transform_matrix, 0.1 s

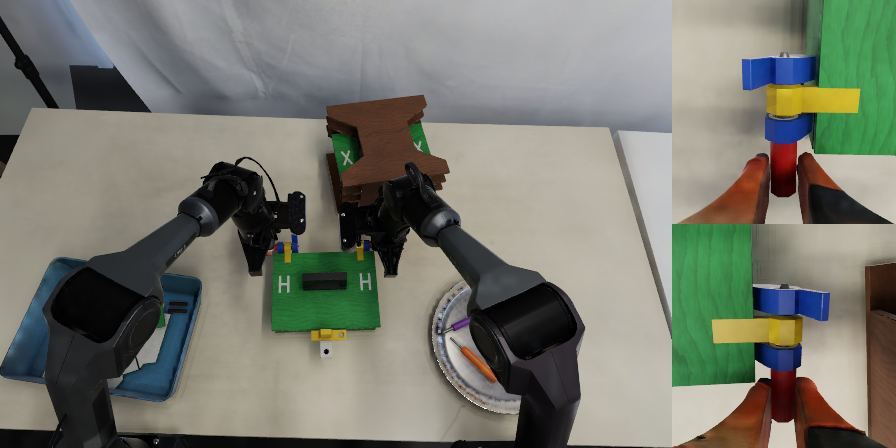R 384 -100 83, 11 8 -99, 99 6 12, 12. L 370 113 81, 2 -8 -100, -100 -8 -2, 13. Camera 7 -12 878, 46 -1 -89, 3 -100 2
right matrix: -0.073 0.991 0.115 0.384 0.994 0.063 0.085 -0.100 0.077 0.120 -0.990 0.083; gripper: 0.012
left matrix: 0.074 -0.997 0.022 0.370 -0.994 -0.076 -0.077 0.113 0.078 -0.016 -0.997 0.081; gripper: 0.013

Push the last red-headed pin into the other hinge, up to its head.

right matrix: -0.074 0.991 0.114 0.383 0.994 0.064 0.086 -0.100 0.078 0.120 -0.990 0.083; gripper: 0.024
left matrix: 0.074 -0.997 0.021 0.369 -0.994 -0.075 -0.079 0.111 0.080 -0.015 -0.997 0.081; gripper: 0.024
